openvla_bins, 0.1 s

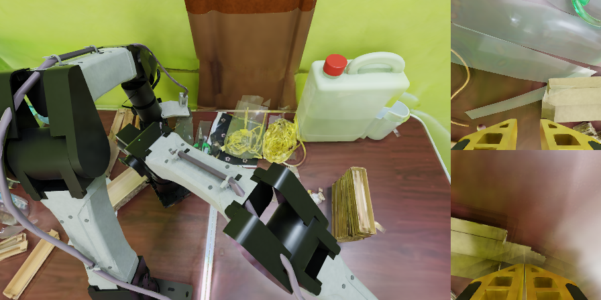R -136 119 585, -7 54 84, 53 73 -43, 0. L -180 -43 644, 9 55 83, 30 78 -55, 16. Camera 575, -7 -50 -87

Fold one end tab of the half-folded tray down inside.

129 128 128 128 128 128 0 128 128 128 127 128 128 43
